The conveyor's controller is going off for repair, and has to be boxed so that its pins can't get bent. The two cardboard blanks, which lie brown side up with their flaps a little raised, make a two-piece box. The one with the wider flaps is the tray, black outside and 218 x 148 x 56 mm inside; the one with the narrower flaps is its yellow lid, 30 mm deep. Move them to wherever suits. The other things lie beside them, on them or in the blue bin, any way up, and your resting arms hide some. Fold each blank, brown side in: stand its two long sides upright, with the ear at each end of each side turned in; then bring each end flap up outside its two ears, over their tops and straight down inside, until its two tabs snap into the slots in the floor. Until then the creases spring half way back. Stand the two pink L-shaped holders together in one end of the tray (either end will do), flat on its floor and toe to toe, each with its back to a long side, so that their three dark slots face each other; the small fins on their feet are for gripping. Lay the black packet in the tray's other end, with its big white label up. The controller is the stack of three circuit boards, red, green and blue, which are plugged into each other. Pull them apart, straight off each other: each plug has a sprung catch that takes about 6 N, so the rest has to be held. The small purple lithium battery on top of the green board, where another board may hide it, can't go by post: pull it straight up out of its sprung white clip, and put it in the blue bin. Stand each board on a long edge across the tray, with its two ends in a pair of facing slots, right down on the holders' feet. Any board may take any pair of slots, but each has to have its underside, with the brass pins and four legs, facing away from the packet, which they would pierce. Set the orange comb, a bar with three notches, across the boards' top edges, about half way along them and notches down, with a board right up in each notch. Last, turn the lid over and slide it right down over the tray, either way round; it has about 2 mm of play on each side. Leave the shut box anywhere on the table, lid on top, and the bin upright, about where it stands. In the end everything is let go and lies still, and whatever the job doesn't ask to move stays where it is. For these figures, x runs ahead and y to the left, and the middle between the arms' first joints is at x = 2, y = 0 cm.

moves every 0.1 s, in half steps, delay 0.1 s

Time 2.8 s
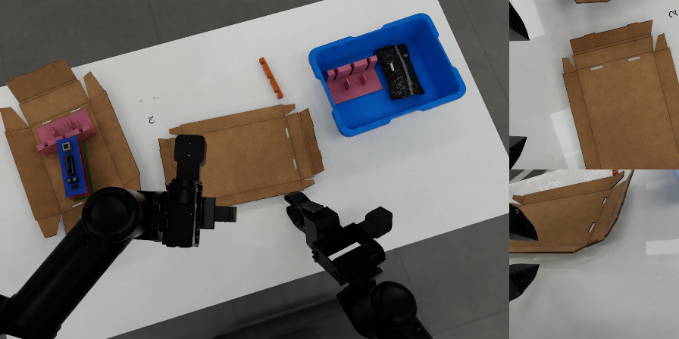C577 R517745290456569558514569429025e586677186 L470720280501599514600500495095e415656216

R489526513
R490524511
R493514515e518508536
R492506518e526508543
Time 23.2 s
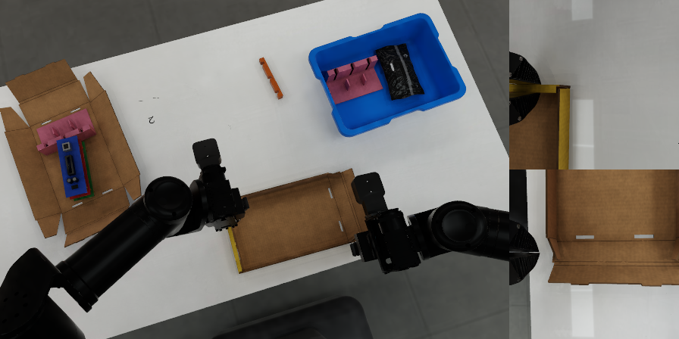C577 R556744264499600501597500526000e631650247 L481749280502600493597500526009e426657229

R490528543 L501498504
R485510552 L501498504
R487474551 L501498503
R495444540 L501498503
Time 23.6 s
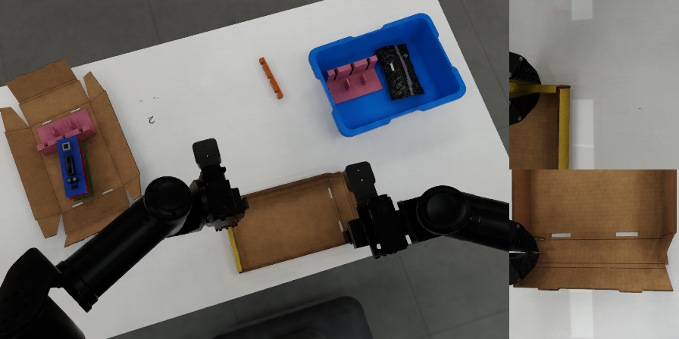C577 R553747272500600499597500526000e626654251 L481749280502600493597500526009e426657229

R486458571 L503498505
R475484605 L503498503
R470496625 L501498503
R472496626 L501498503
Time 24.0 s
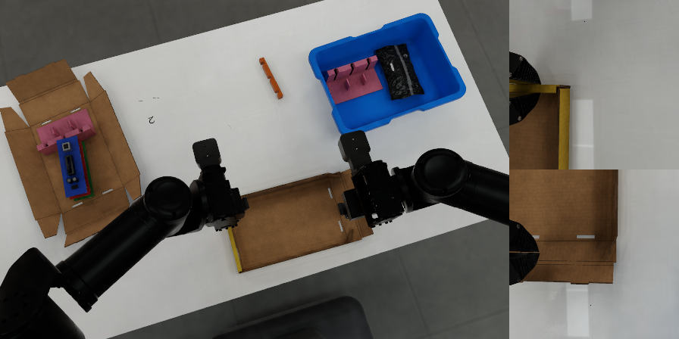C577 R550741286499600499596501526000e621653257 L481749280502600493597500526009e426657229

R473498624
R472500619
R483530568
R498560518
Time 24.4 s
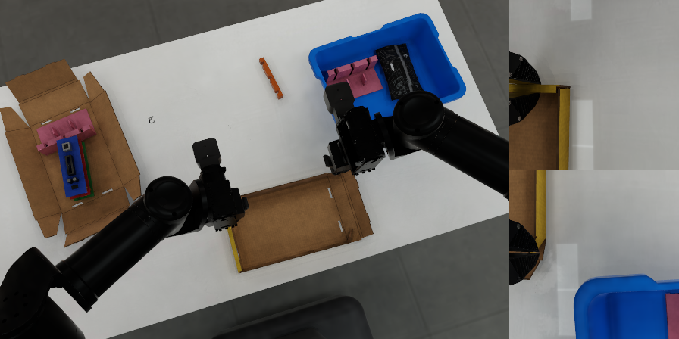C577 R544743311499600501597501526000e607655267 L481749280502600493597500526009e426657229

R510548465
R511518443
R513476456497500503500
R514446477497500509500
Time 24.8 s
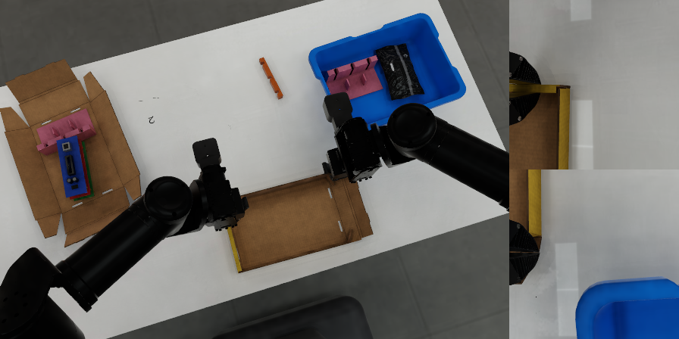C577 R546747303499600499597502525000e610655265 L481749280501600494597500526009e426657229

R531456489494500530500
R544486477488500549500
R561500474485502552500
R557500475486502552500
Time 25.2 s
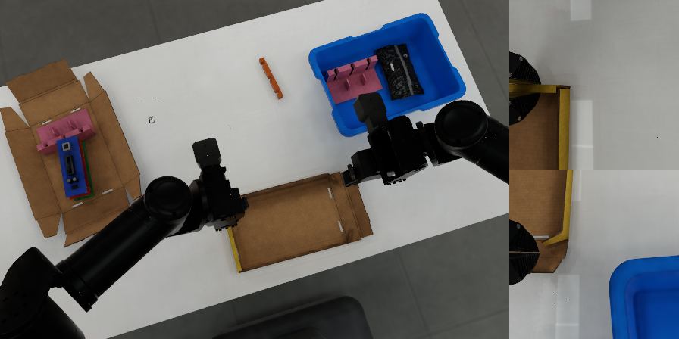C577 R551741299467594492591534524000e623649260 L481749280502600494597500526009e426657229

R556502477486502548500
R542504482490500528500e523492476
R539504486490502528500e515498480
R520498490493502527500
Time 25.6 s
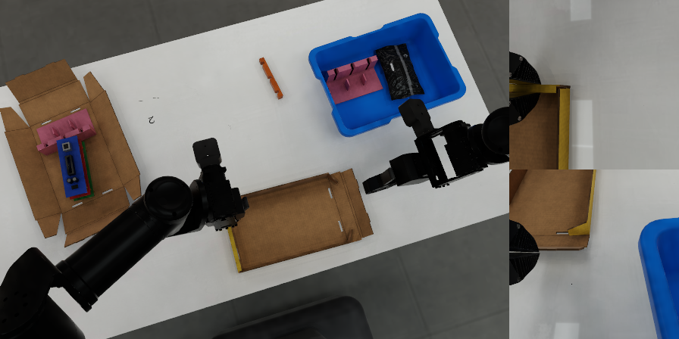C577 R559741295444582485579558522000e630644254 L481749280502600494597500526009e426657229

R542506487491502527500
R523500489494500523500
R544508481490502528500
R523500487492502525500
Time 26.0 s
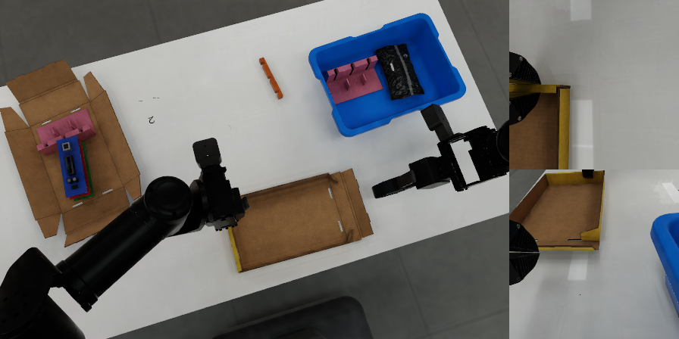C577 R564739293425564481561577518000e632644252 L481749280502600494597500526009e426657229

R522512491494502504500
hold
hold
hold
